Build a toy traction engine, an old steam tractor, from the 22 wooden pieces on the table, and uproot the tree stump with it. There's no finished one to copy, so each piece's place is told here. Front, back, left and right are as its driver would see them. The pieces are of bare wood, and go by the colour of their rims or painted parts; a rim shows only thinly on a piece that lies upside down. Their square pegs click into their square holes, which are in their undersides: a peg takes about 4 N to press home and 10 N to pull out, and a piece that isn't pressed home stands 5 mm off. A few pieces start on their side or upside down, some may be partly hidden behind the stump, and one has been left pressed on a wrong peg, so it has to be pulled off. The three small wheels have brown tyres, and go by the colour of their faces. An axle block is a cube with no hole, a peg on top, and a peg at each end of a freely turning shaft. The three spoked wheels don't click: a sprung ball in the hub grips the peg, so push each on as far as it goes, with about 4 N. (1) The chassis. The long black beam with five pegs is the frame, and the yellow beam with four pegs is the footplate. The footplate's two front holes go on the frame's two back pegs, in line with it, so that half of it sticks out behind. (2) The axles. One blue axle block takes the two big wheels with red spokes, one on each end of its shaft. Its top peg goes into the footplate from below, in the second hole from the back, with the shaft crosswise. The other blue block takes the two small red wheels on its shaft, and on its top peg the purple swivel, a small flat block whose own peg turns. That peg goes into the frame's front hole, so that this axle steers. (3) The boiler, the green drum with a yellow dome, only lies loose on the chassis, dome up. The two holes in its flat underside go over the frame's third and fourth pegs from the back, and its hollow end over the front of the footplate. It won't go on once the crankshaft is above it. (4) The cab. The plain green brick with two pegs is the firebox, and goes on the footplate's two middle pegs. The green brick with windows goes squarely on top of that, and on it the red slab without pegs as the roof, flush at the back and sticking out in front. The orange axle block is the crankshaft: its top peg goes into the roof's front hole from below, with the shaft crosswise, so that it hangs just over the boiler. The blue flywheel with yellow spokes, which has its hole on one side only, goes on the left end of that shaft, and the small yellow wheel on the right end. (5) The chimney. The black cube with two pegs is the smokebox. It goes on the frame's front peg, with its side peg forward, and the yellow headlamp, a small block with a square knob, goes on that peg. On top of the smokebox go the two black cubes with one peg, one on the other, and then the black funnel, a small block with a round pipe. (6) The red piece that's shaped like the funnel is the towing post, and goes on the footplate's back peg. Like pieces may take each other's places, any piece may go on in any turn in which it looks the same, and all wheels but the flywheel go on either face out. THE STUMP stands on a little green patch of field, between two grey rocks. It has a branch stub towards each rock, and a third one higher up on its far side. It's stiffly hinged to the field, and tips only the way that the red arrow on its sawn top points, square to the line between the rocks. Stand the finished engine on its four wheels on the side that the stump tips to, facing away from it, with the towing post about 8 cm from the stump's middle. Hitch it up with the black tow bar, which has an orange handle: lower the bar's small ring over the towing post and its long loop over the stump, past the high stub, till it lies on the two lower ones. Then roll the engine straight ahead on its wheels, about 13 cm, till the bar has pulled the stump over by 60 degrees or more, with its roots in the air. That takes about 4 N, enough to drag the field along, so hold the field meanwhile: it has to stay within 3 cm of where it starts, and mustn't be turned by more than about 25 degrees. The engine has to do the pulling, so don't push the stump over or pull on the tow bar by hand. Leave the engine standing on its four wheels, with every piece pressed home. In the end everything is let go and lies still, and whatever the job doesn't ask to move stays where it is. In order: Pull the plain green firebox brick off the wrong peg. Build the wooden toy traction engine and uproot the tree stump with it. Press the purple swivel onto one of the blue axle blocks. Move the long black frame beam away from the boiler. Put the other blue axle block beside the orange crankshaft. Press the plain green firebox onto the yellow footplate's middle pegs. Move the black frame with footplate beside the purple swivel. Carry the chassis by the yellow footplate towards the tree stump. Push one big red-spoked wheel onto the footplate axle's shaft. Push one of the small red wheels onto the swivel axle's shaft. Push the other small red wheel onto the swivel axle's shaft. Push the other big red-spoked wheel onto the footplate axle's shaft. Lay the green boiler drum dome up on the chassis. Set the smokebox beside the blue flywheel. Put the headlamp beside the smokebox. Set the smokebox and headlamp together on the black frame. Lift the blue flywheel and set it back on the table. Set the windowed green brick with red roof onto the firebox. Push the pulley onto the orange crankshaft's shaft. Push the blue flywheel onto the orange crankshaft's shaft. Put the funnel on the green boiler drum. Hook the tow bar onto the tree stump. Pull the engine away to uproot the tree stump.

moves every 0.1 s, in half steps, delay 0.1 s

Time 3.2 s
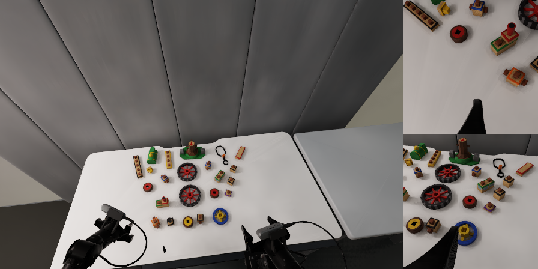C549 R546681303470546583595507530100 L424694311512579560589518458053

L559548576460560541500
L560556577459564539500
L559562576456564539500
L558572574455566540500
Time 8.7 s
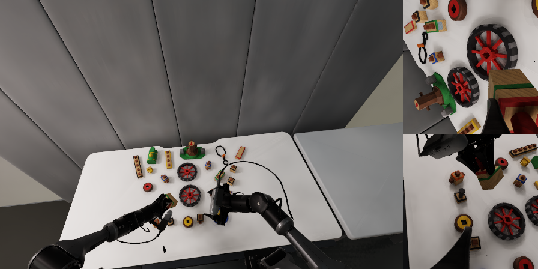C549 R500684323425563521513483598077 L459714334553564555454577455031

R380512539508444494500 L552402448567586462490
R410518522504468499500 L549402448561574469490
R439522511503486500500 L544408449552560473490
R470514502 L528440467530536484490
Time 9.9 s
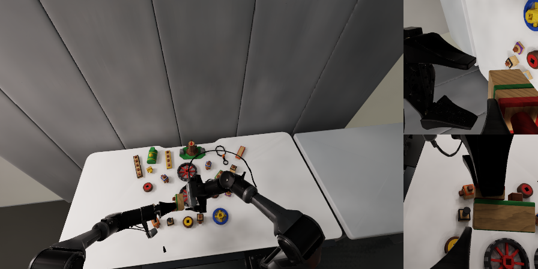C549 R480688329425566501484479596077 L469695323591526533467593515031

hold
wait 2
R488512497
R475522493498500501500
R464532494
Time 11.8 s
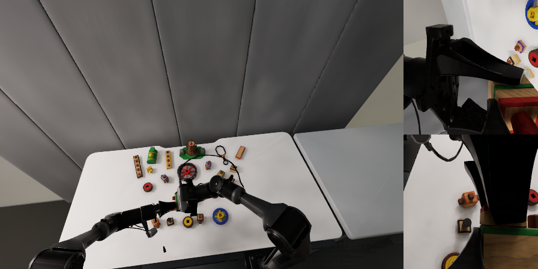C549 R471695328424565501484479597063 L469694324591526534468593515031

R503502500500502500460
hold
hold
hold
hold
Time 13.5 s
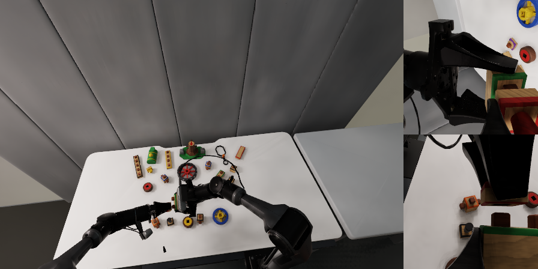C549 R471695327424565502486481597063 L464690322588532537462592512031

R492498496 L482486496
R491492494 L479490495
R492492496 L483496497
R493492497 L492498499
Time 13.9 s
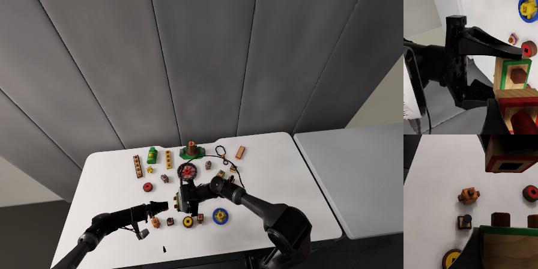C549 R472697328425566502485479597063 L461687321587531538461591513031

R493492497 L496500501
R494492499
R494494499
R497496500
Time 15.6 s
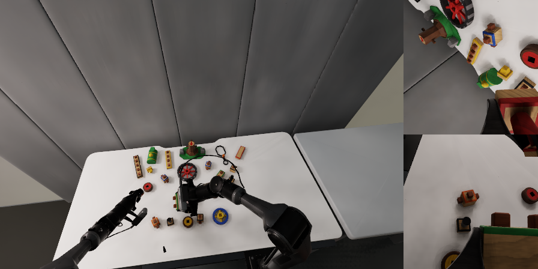C549 R471696328424565502485479597063 L423708345520559579439570463031

L388592546421420520490
L383596542422416519490
L383596539427432511490
L390590535430444501490
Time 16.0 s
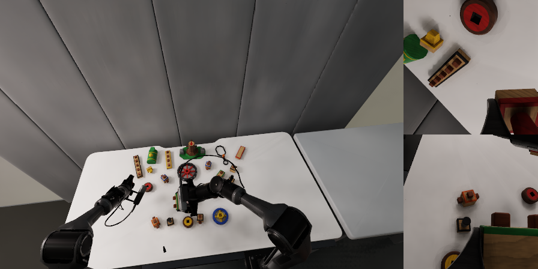C549 R471696328424565502485479597063 L404720357482585550461540417031

L397584532436462489490
L403580530442474480490
L408580526451486476490
L411580527461494476490
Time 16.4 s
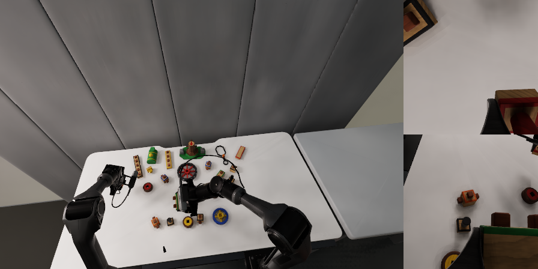C549 R471696328424565502485479597063 L386733367478596517485514402031

L447572511473500483490
L480562497483502490490
L503540488489502495490
L512522489492504496490
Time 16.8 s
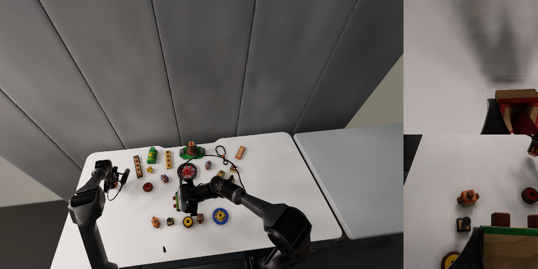C549 R471696328424565502485479597063 L375743370485599505489503401031

L511512492495502496490
L511510492495502496490
L510510493495502496490
L509510491493504497490
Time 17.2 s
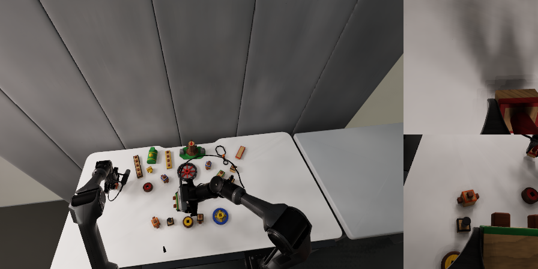C549 R471696328424565502485479597063 L375744370486599504489502401031

L508510494496504498490
L508506494
L507504495
L504502495
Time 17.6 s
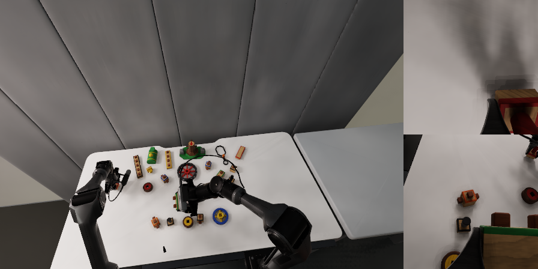C549 R471696328424565502485479597063 L376744370486599504488502401031

L501502494
L501502494
L501502494
L499502496
hold
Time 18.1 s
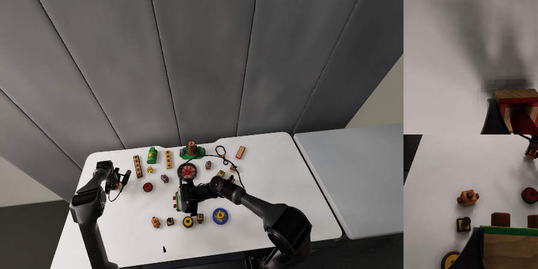C549 R471696328424565502485479597063 L376745370487599503488501401031

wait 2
L500504500
L501510502
L503514500
L501516502
L502512503
L502508506
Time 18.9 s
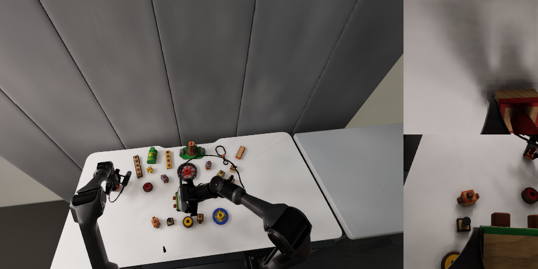C549 R471696328424565502485479597063 L377746368487599501488500401031

L500504507
L500504507
L499504508501500502515
L499502508501500502515
L499500508503500500512
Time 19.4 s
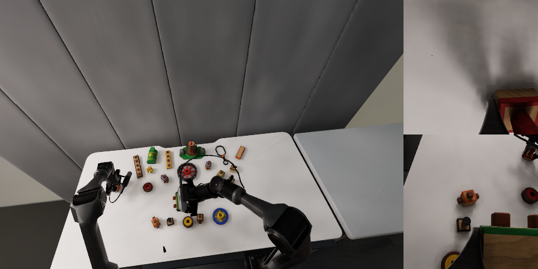C549 R471696328424565502485479597063 L377747368487599501488499401038

L499502506
L499502506
L498500504
L500500503
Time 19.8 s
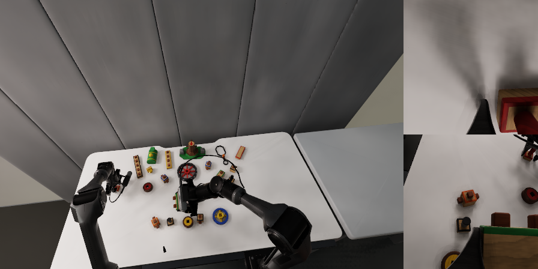C549 R471696328424565502485479597063 L377747369487599502487500401044

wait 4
R497520517506516491490 L503482498
R497538534513534481490 L508462497
R497554551523548481490 L532446487497496495500
R500564559532554487490 L558428478496490491500
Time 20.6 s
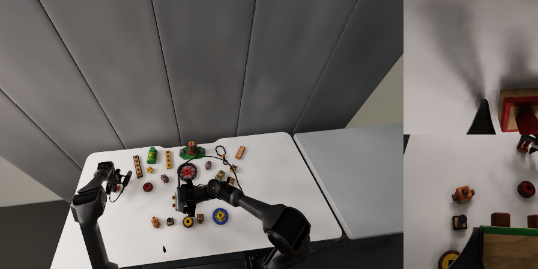C549 R470698330428569512493476597063 L377746369487599502487500401044

R501564556540544504490 L605424462491468474500
R496556550544532520490 L642430448487450458500
R493548545539514534490 L663438435481430440500
R486540539528500546490 L669440434479418429500
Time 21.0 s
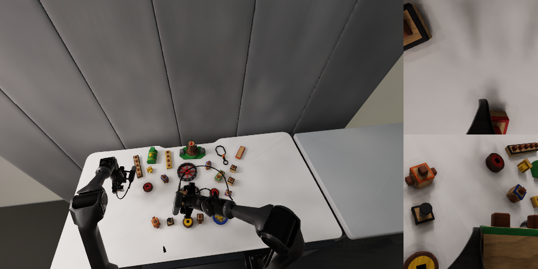C549 R471710339435563543516456589063 L394736365501600497506497400044

R481534528505480555490 L662438438475408424500
R481532521487468558490 L656438443471406422500
R485532513474464550490 L655434448467408420500
R486534505470464541490 L657432452465410420500
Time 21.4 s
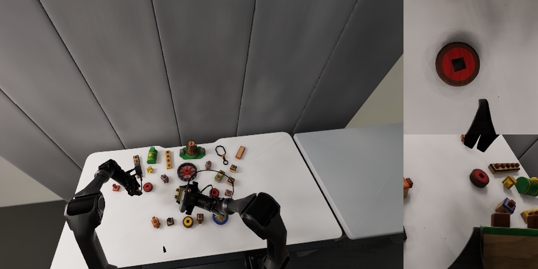C549 R469717347419542541522458588063 L420728356543590496548473416044

R488516501480476527490 L658428453465416424500
R492502496490486517490 L660426455467420430500
R495494493496492508490 L654434461476438446500
R497494492499494506490 L646442467484454460500
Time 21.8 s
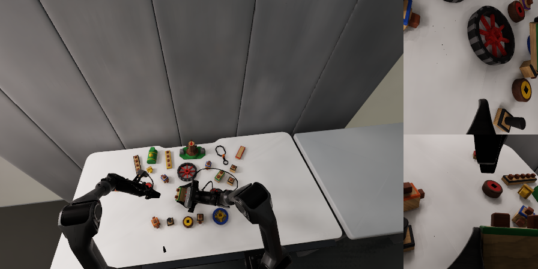C549 R468721348410534528518470594063 L446720347574567508562437454044

R497494492 L604466484494474477500
R498496494 L565488498499486488500
R499498496 L530496504503494493500
L511496502
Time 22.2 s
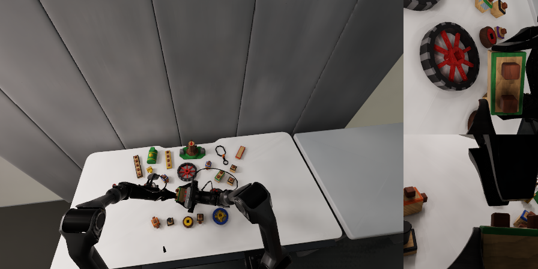C549 R467721347409533526516471594063 L463716345580558516560427468044

L505496497
L503496493
L503496493
L503496493
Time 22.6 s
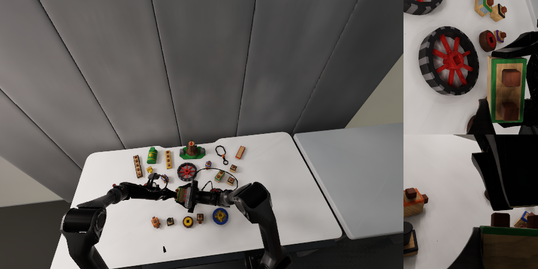C549 R467720347409532525516471594063 L463716346580558518560427468044

L502494496
L502494496
L502494499
L502494499
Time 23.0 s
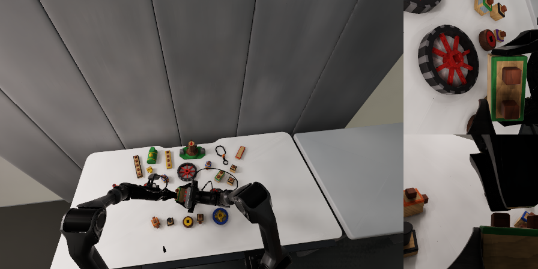C549 R467720347409532525516471594063 L463716345580557517560427468044

L502494499
L502494499
L502496499
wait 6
L512510506
L525518511
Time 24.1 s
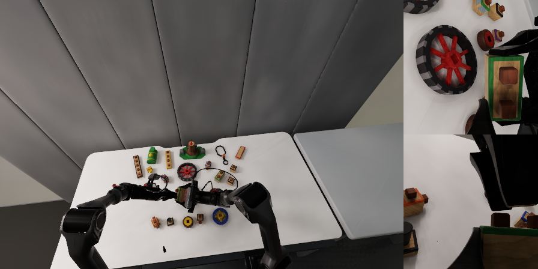C549 R467721347409532525516471594063 L464715345581557517559426467044

L536528516
L537536520
L530534521
R493492497 L527530517
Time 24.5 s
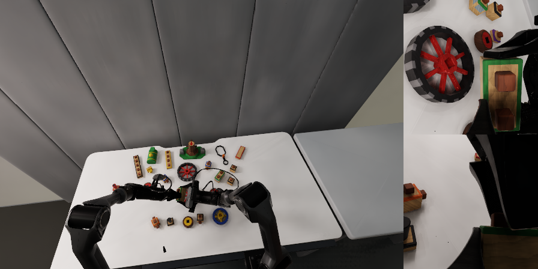C549 R469722348410534527517472594063 L469718346581556517558426467044

R488486494 L521524512
R484480492503496505490 L514516510
R483478490503496508490 L512512506
R483478490503496508490 L512512506
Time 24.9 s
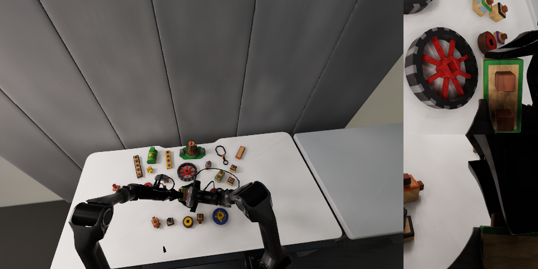C549 R470724349411537528518472594063 L470720347581556518559426467044

R483478490505496507490 L512512506
R485480489505494507490 L512512506
R486480490505494507490 L512512506501502502460
R486480490505494507490 L512512506501502502460
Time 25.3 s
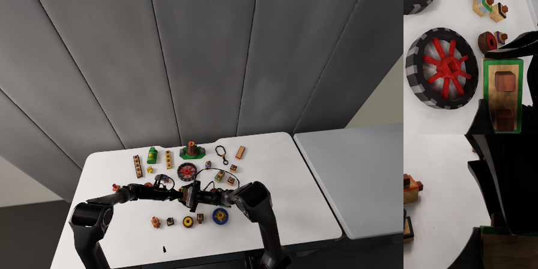C549 R470724349411536528519473594063 L470720347580557518560427467037

R486480490505494507490 L516506501500504500470
R486478490505494507490 L516504501499502498478
R487478492505494507490 L514504500499502498478
R487480492505494507490 L514504500500502500478
R487478492505494507490 L514504500
R487478492505494507490 L514506500
R487480492505494507490 L514506500
R487480492505494507490 L514504500
R487478492505494507490 L514506500
R487478492505494507490 L514506500
R487480492505494507490 L514506500
R487480492505494507490 L514506500
R487478492505494507490 L514506500
R486480490505494507490 L514506500
R487480492505494507490 L514504500
R487478492505494507490 L514506500
R487478492505494507490 L514506500
R487480492505494507490 L514506500497502500528
R486478490505494507490 L514506500497502500528
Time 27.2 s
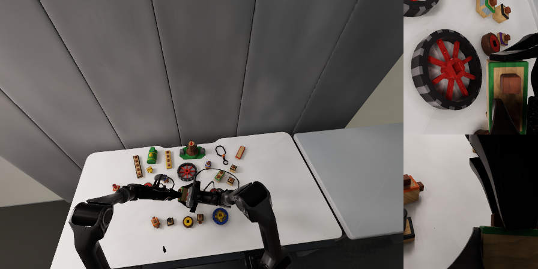C549 R470724349411536528519473594063 L470721348580557519560427467025

R487480492505494507490 L514506500497502500521
R487476495505496507490 L508510501
R488476497505496507490 L507512503
R488478497505496507490 L508512504
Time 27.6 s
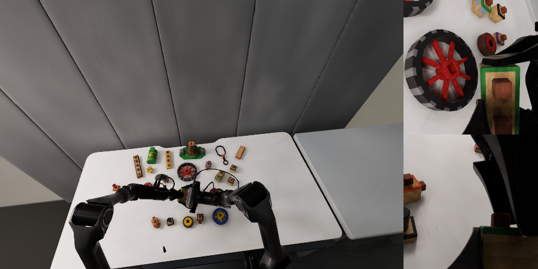C549 R470725348411537528518473595063 L471720347581556518559426466048

R488478497505496507490 L507512503
R489478495505496507490 L507512503
R490480497505496507490 L507512503
R490480497505496507490 L508512504
R490480497505496507490 L507512503
R490480497505496507490 L507512503
R490480497505496507490 L508512504
R490480497505496507490 L507512503
R490480497505496507490 L507512503
R490480497505496507490 L508512504
R490480497505496507490 L507512503
R490480497505496507490 L507512503
R490480497505496507490 L508512504
R490480497505496507490 L507512503
R490480497505496507490 L489496498
R490480497505496507490 L468480493500500500500
R490482497503496505490 L460476492
R498496501 L459482490
R522532517493510487490 L461482486
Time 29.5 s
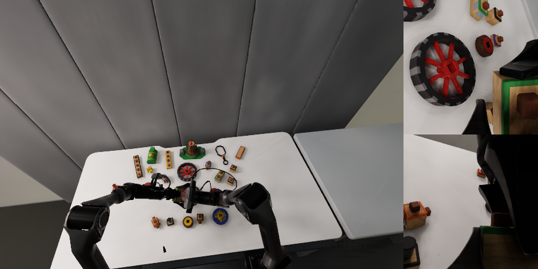C549 R464715345406525522514469594063 L467716347581555519558426465049

R534556527490516480490 L459480487
R532554524490514483490 L470488492
R527546517491512484490 L482498496
R519536509493506487490 L492504496
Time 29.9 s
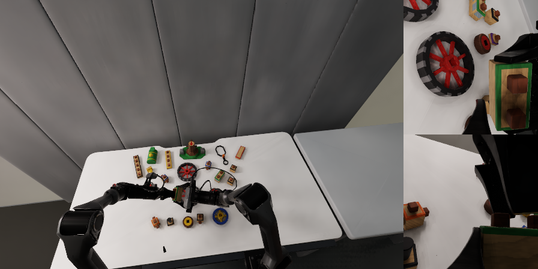C549 R465717346407528524515469594063 L462713346581555519558426465049

R510522503495504493490 L493504497
R503510500 L493504497
R500504497 L493504497
L496504498
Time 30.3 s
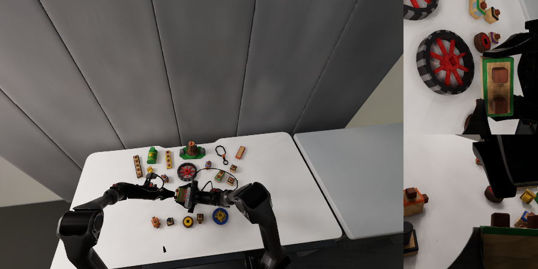C549 R467721347409532526516471594063 L461713345581555518558426465049

hold
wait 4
L500504503498500501500
L498506504497502502500
L507512507
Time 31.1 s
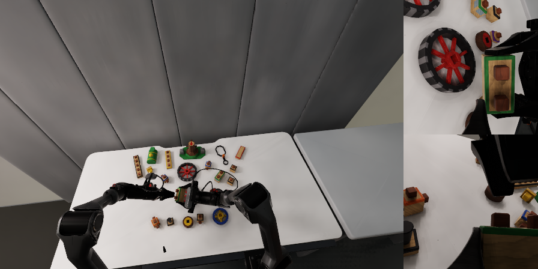C549 R468721347409532526516471594063 L461713345581556518559426466049

L517516510
L515514511
L511510512
L505504514
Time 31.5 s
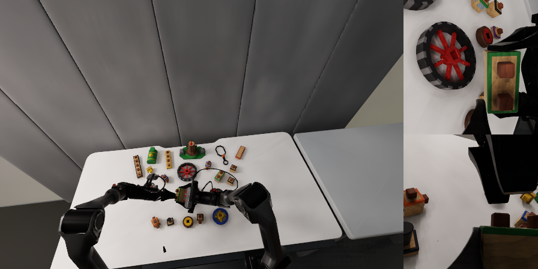C549 R467721347409532526516471594063 L462715344581557515558426467049

L503504515
L503504515
L505504514
L503504510
L502502506
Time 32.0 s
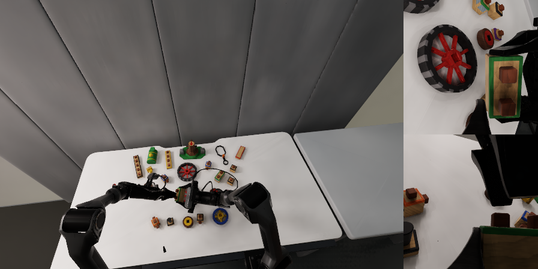C549 R467721347409532526516471594063 L462715345581557516559426467049

hold
hold
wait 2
L513510501
L526518501
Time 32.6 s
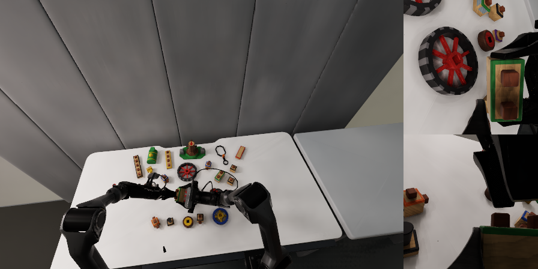C549 R467721347409532526516471594063 L463715346581557517559426467049

L538526505
L543528509
L536524509
L530520508
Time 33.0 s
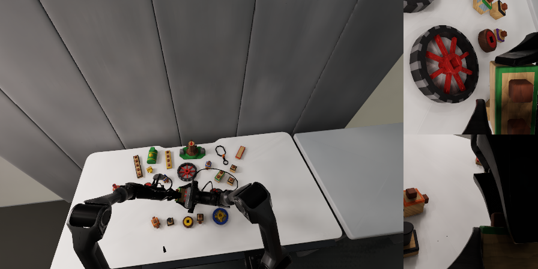C549 R467721347409532526516471594063 L469720347581557516559426467049

L516510506
L507504503
hold
hold
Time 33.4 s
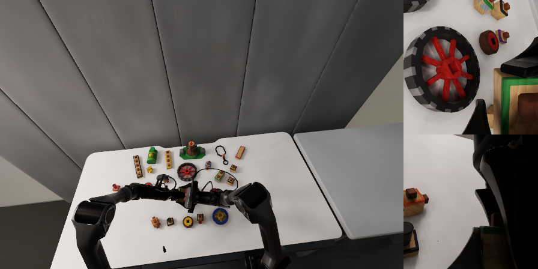C549 R467721347409532526516471594063 L472722347580557516559426467049

hold
hold
L500500500502500499460
L500500500502500499460
L500500500500500500465
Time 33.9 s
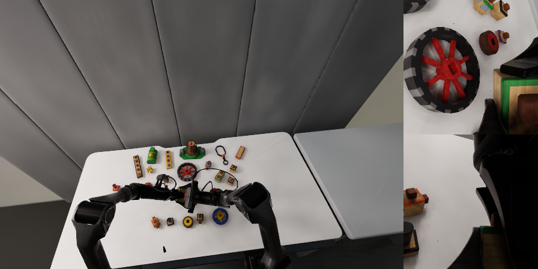C549 R468721347409532526516471594063 L472721348580557517559427466033

L499500498500500500469
L499500498500498500469
L499500498500500500469
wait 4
R500500500500500500515
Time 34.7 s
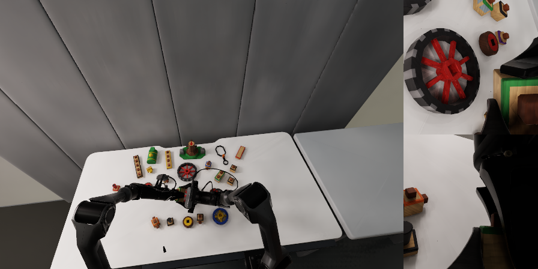C549 R468721347409532526516471594063 L472721348581557517559427466031

R500500500500500500515
R500500500500500500512
hold
hold
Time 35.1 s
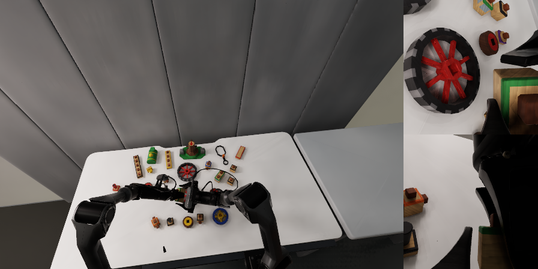C549 R468720347409532526516471594076 L472722348581557517559427466031

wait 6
R512496496
R527492493
R541484488
R551474488
R543472489
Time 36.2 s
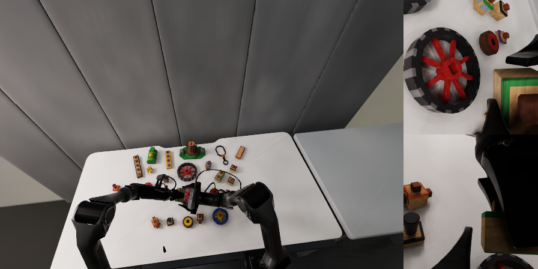C549 R472721346409533526517472595076 L472722348581557517559427466031

R537474490
R521480495
R510484497
R503486500
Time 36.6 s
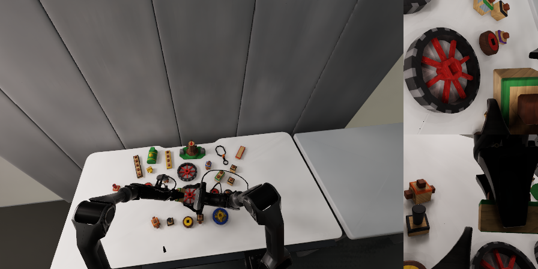C549 R477719344409533526517472595076 L472722348581557517559427466031

R503488500
R501488502 L469518508499504523490
R501488502 L436536514500508544490
R500490500 L421546520503512569490
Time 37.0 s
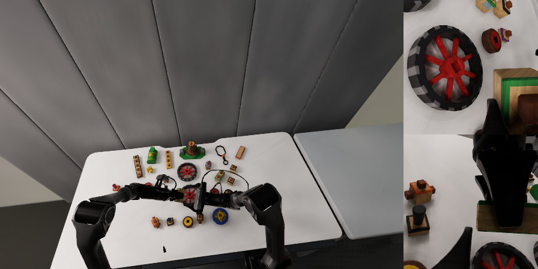C549 R478718344409532526517472594076 L470723347578561515562430465031

R500494500 L417546525508516583490
L421544527509518589490
L425542526509518589490
L417550528512516585490
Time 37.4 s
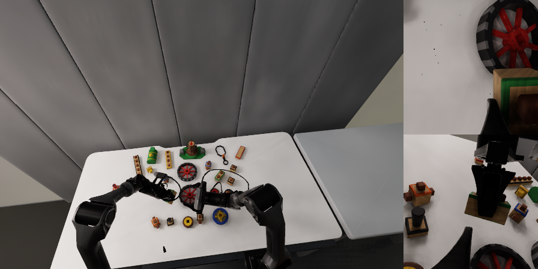C549 R478717344409532526517471594076 L457731349545589509582463457031

L410560532511514581490
L435566526508508553490
L466564522507504527490
L493544517506502508490
